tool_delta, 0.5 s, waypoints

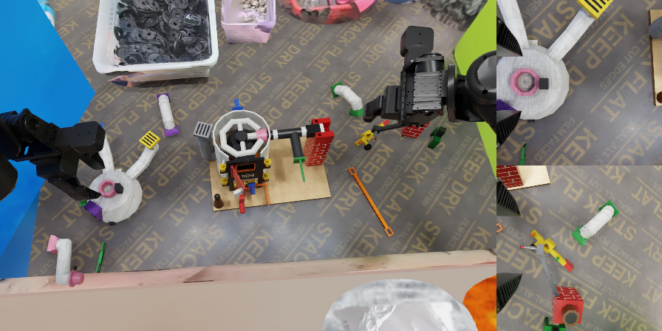R 305 703 442, 6 94 33, 99 -2 -12, 63. L -332 764 317, 26 97 0, 3 -1 -100, 61. Camera 873, 0 91 42, 100 0 0

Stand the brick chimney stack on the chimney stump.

R538613576496522516501 L500500500500500500501
